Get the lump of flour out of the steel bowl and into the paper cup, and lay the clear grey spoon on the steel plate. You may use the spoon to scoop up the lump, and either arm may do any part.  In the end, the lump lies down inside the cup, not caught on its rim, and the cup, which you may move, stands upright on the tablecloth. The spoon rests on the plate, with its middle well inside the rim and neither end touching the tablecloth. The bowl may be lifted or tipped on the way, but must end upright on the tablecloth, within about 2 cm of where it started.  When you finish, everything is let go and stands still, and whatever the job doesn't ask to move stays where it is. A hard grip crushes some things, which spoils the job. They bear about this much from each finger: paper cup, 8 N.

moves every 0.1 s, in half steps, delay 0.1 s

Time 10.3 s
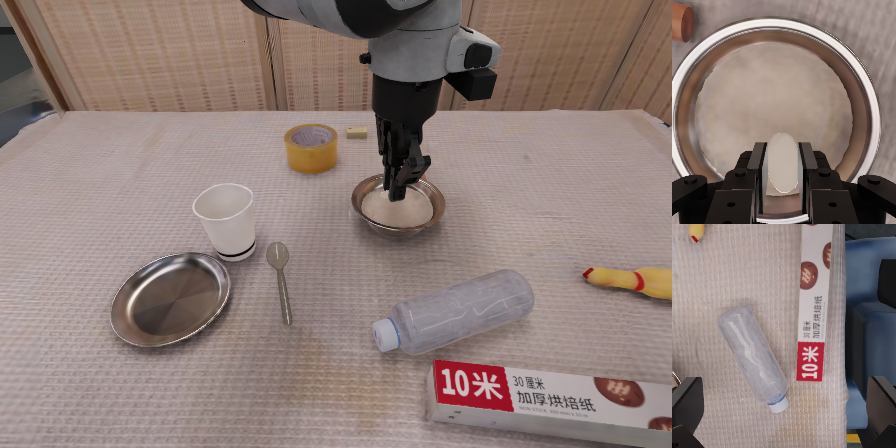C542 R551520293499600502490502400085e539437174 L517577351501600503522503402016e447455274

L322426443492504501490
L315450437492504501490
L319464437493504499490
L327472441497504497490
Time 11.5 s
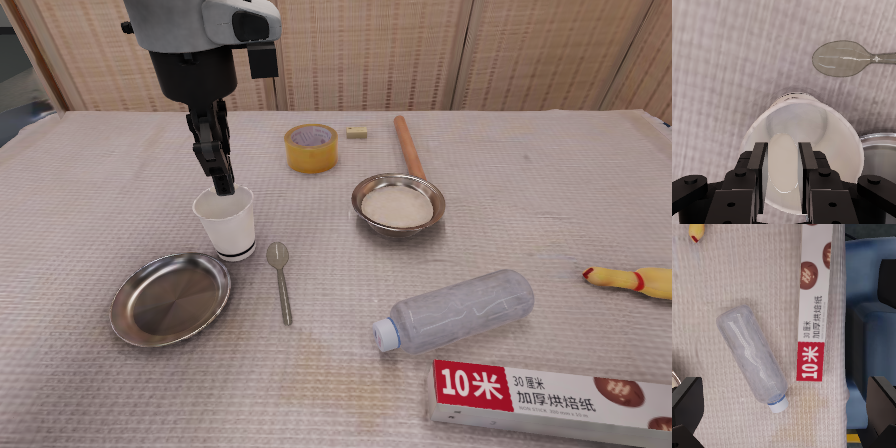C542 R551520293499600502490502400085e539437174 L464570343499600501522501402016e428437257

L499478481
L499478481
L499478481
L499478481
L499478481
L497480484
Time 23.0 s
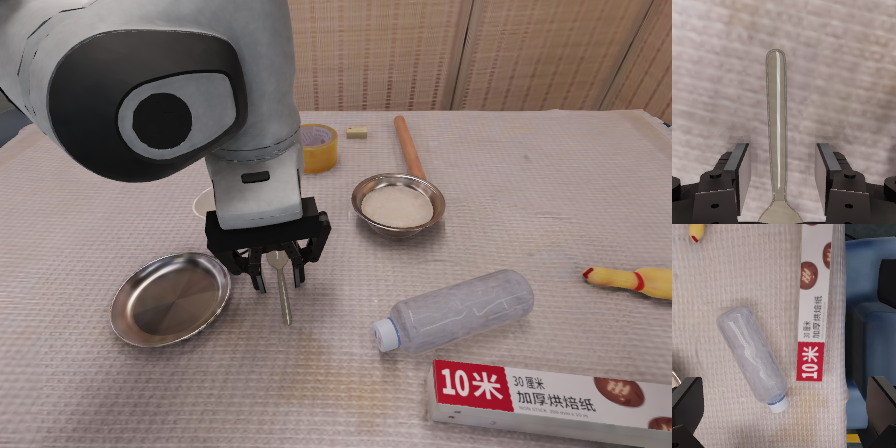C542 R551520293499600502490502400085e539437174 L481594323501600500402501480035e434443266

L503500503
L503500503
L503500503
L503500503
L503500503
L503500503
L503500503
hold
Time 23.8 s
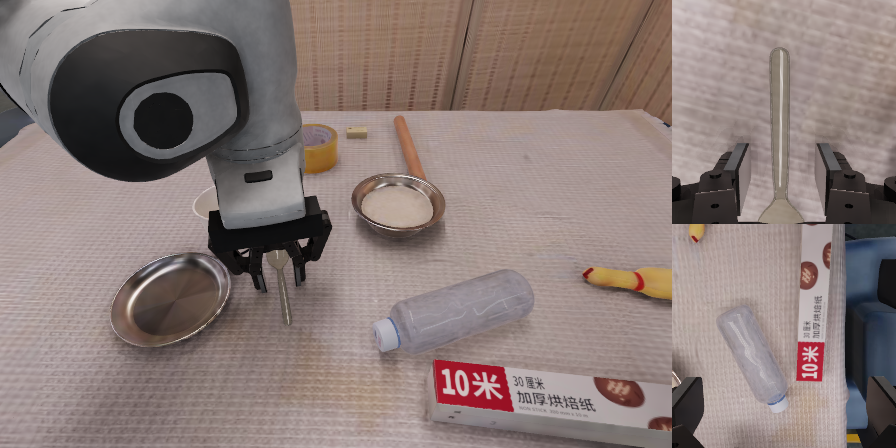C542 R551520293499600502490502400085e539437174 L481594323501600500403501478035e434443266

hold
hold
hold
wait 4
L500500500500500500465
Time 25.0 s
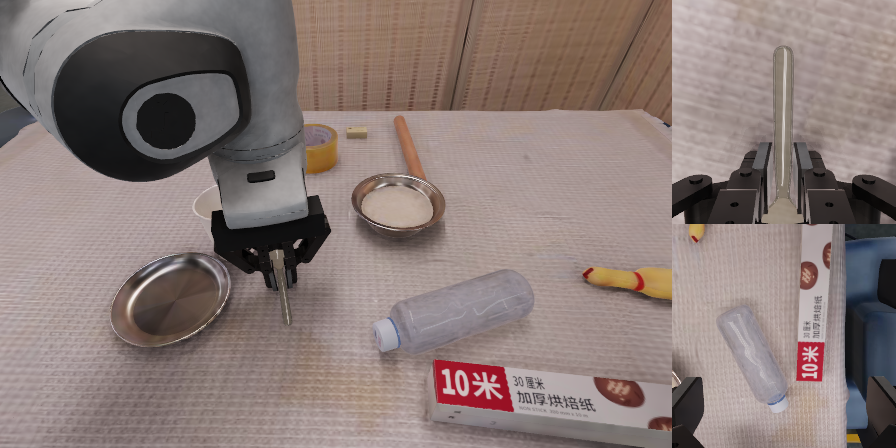C542 R551520293499600502490502400085e539437174 L481594323500600500403501477010e435444266

L500498500498500501493
L500482496498500501493
L501466493498500501493
L503440471
L505418446
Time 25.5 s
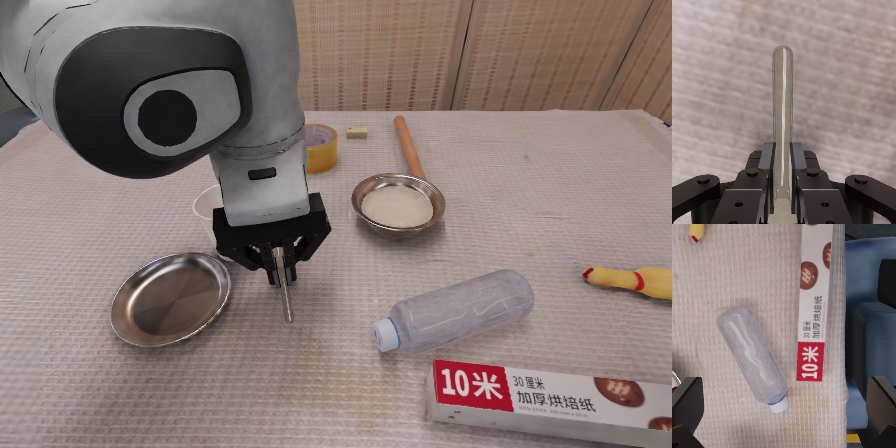C542 R551520293499600502490502400085e539437174 L482593324501600501403501477008e434443265

L478408416494512500493
L444406393490524502493
L394420399488532503493
L359434414488536503493
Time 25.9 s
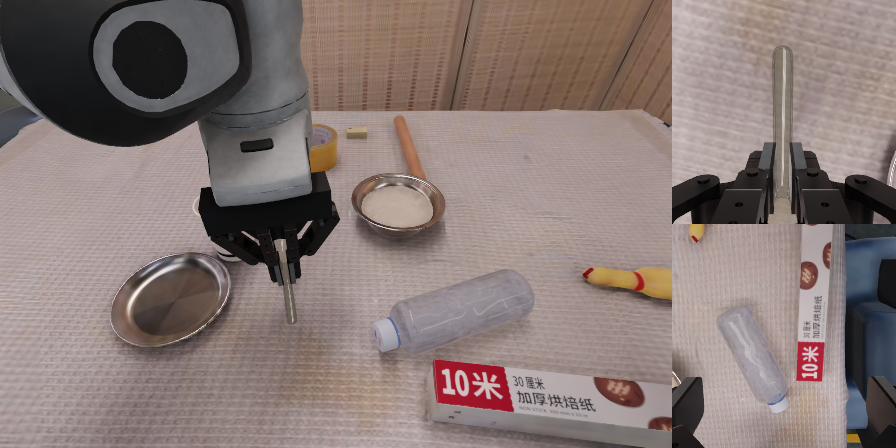C542 R551520293499600502490502400085e539437174 L483583316502600498402502482008e432437255

L338456447488538503493
L335474470488538503493
L354502494487532501493
L375522507489524500493
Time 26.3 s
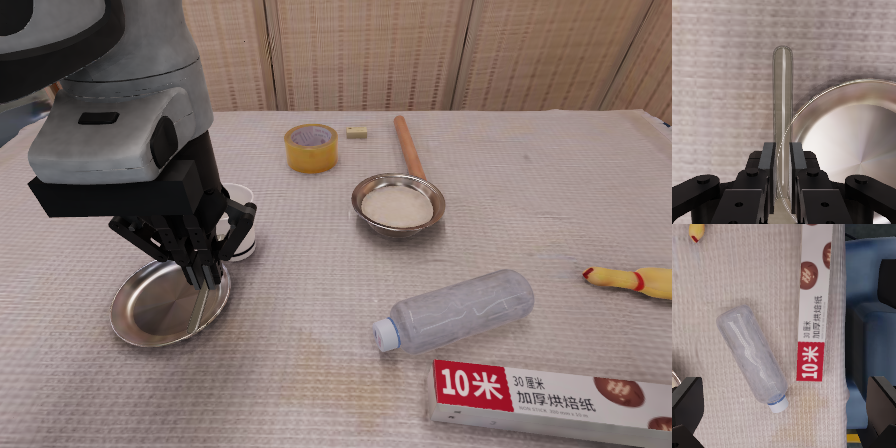C542 R551520293499600502490502400085e539437174 L462578311500600494400500500008e427432243

L419540508491516499493
L453552507493512499493
L483552505495508498493
L499548507495508498493
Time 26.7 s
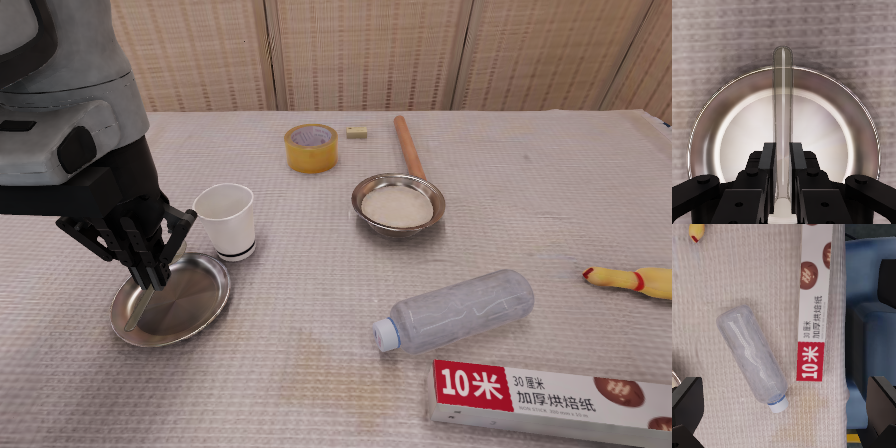C542 R551520293499600502490502400085e539437174 L449582313499600491400499505008e425433246

L500532506497506497493
L500518504
L497508503
L494502502
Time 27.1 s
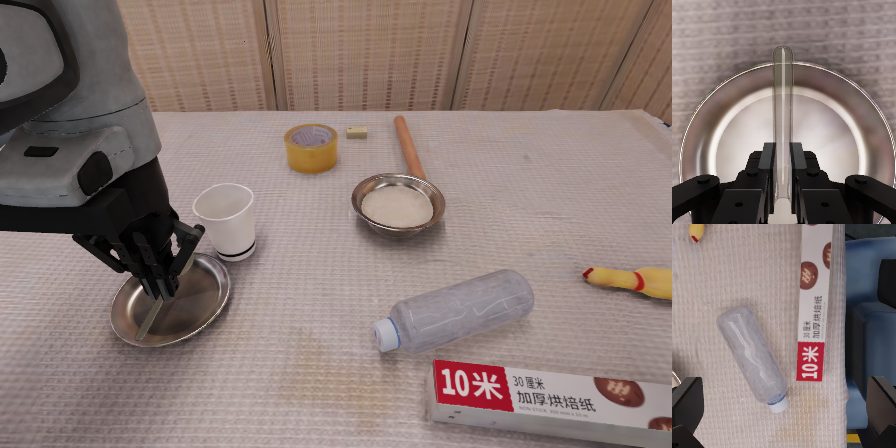C542 R551520293499600502490502400085e539437174 L449587314500599490400500507008e424435252

L494502500
L493502499
L493502499
L493502499
L493502499
L493502499
L493502499
L495502498
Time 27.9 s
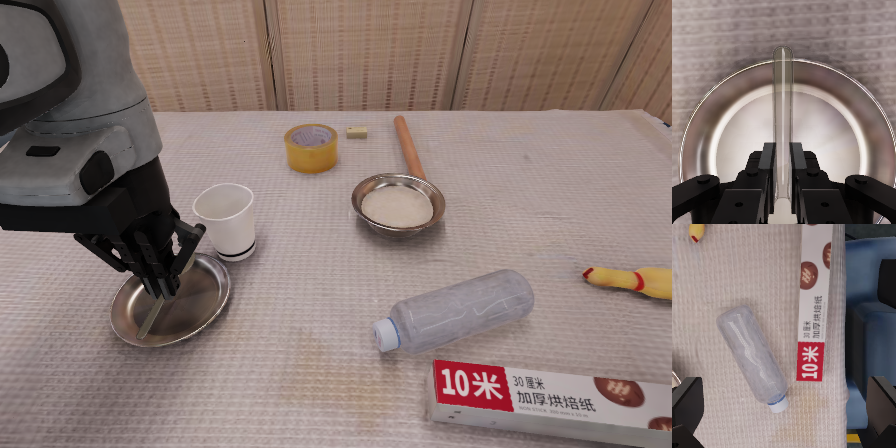C542 R551520293499600502490502400085e539437174 L449587314500599490400500507008e424435252

L495502498
hold
hold
hold
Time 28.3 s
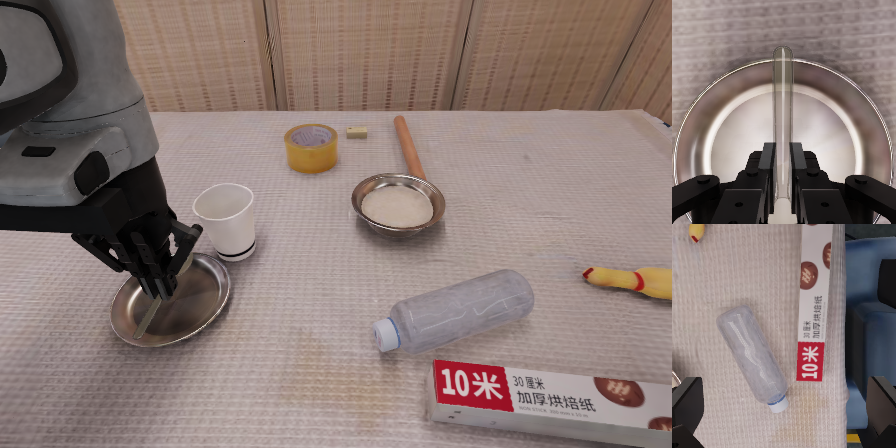C542 R551520293499600502490502400085e539437174 L449587314500599490400501508008e424435253

hold
L501508497
L501516497
L501522497
L501526497
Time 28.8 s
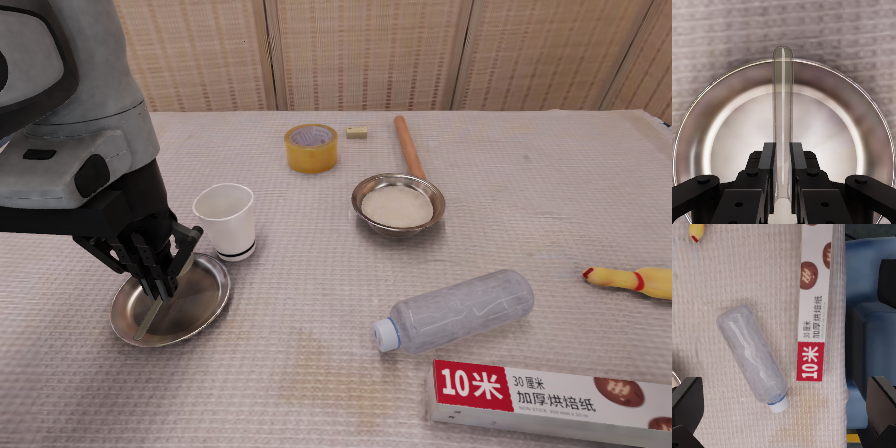C542 R551520293499600502490502400085e539437174 L449588314500599490400501509008e424435254

L499520498
L500514500
L498506501501498502518
L499500503501498502518
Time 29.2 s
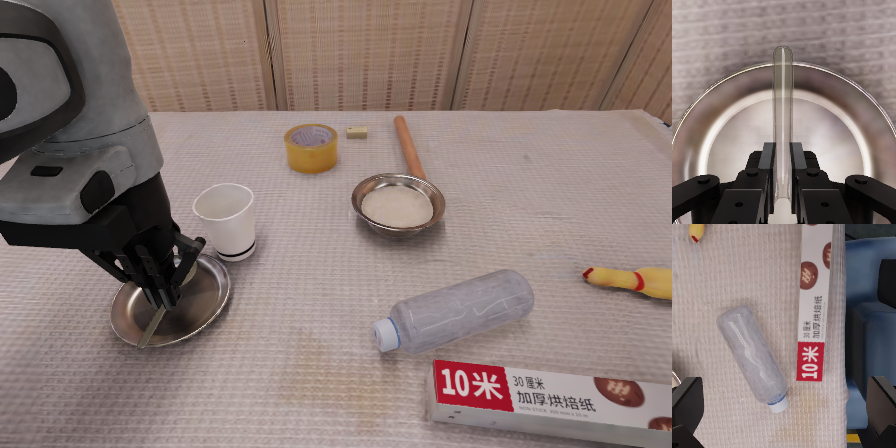C542 R551520293499600502490502400085e539437174 L449591314500599489400501510008e424436256

L499498503501496502518
L501496502501496502515
L501482502501496502506
L501468502
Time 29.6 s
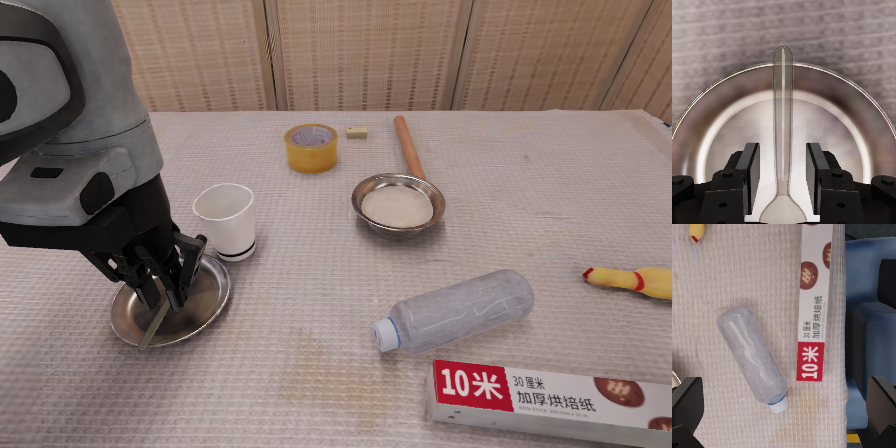C542 R551520293499600502490502400085e539437174 L449591314500599489401501510026e424436256

L501440502
L500414500503496501500
L498382494507496501500
L495360487511498500500
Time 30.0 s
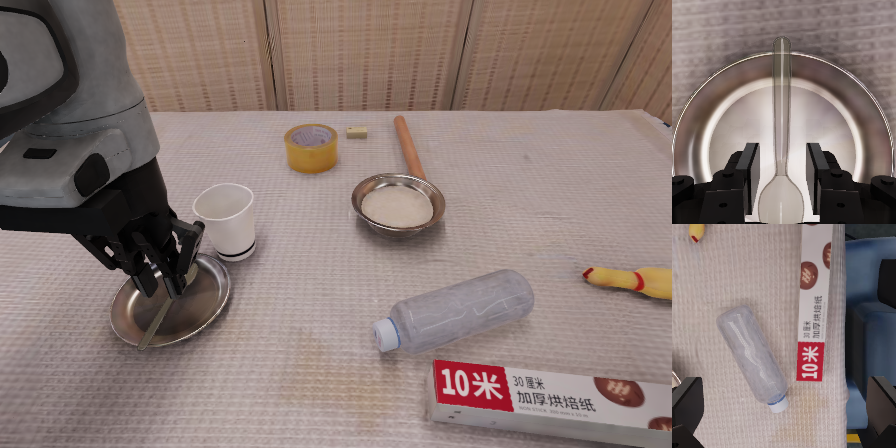C542 R551520293499600502490502400085e539437174 L448586316500600491400501509026e424435251

L488360477513498499540
L482370467513498499540
L481398460509498501540
L485422459506498500540
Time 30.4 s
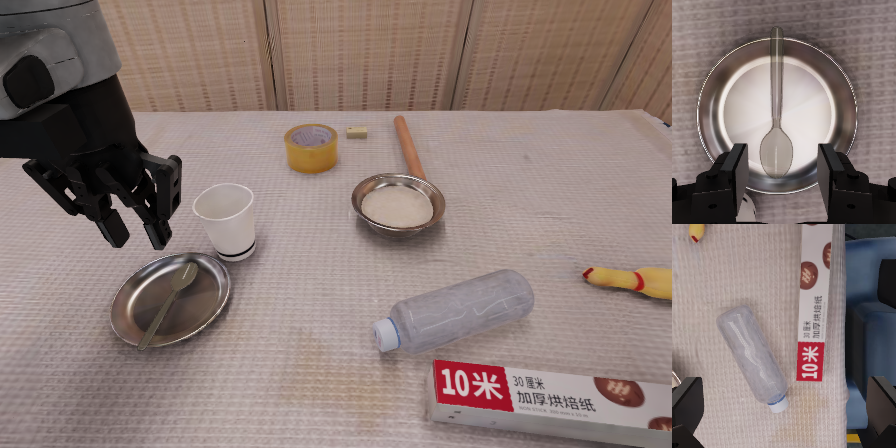C542 R551520293499600502490502400085e539437174 L447568318500600498400500509042e424430234

L491452463502498499539
L497472467499498498530
L501486471497498497521
L504492474497498497512
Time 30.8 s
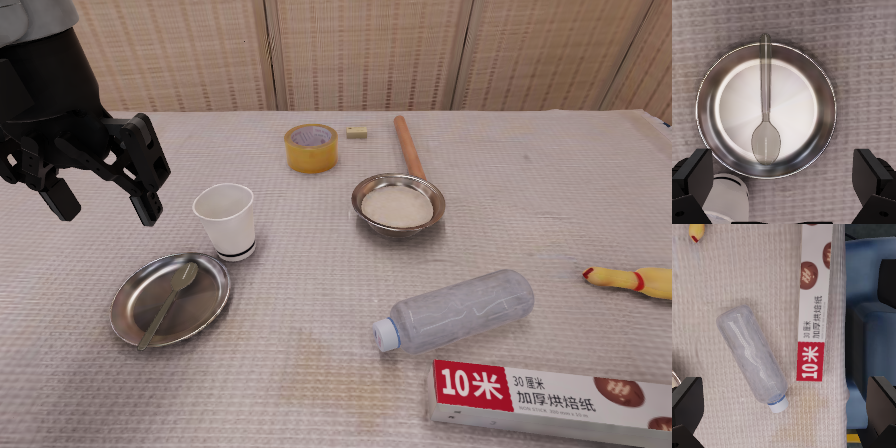C542 R551520293499600502490502400085e539437174 L445561316499600502400499509078e424429223

L505494476
L506492478
L506492478
L507490480
L507490480
L507490480
L507490480
L507490480
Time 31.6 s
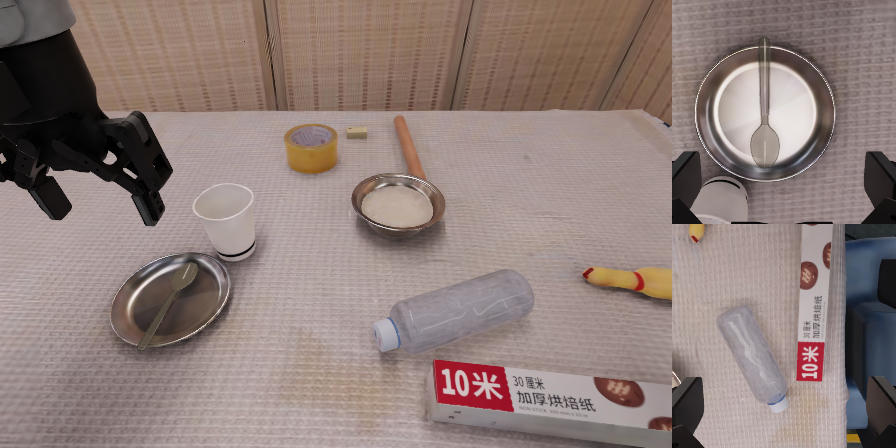C542 R551520293499600502490502400085e539437174 L445561315499600501400499509085e424429222

L505492481
L503492486
L501496491
L500498496
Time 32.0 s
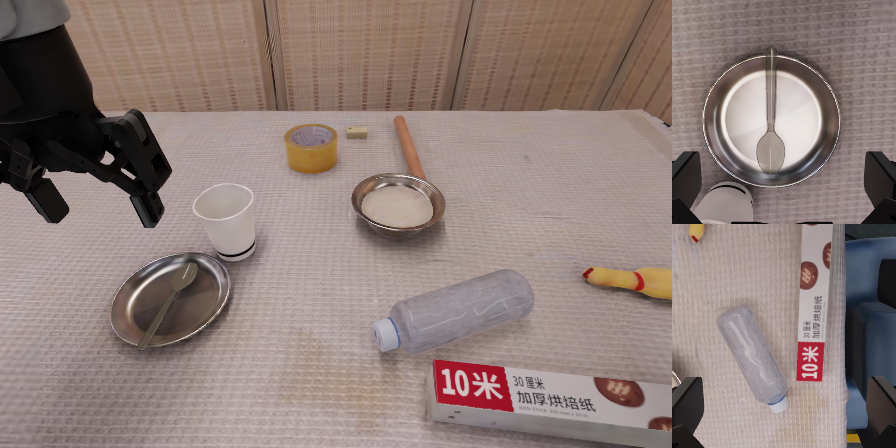C542 R551520293499600502490502400085e539437174 L445560313500600501400500508085e424429220

hold
hold
hold
hold
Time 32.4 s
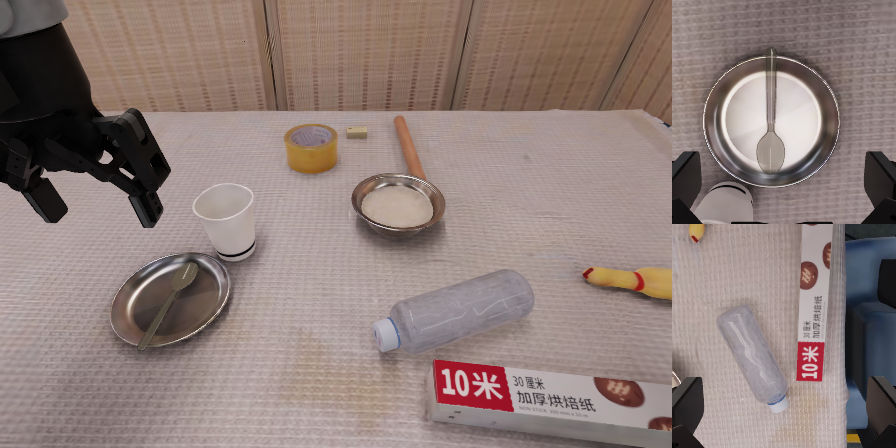C542 R551520293499600502490502400085e539437174 L445560313500600501400500508085e424429219

hold
hold
hold
hold
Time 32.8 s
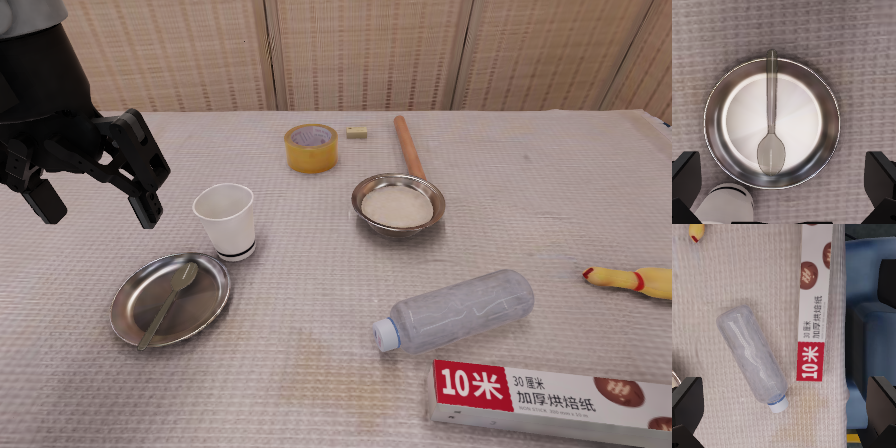C542 R551520293499600502490502400085e539437174 L445560313500600500400500508085e424429219

hold
hold
hold
hold
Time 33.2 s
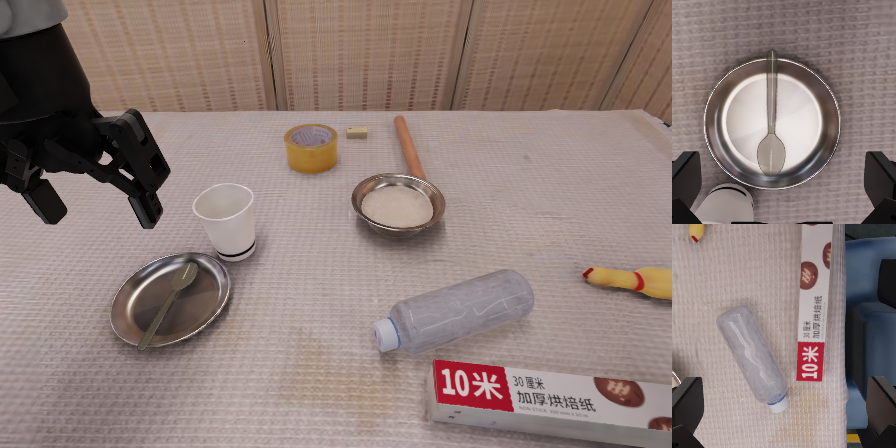C542 R551520293499600502490502400085e539437174 L445560313500600500400500508085e424429219

done
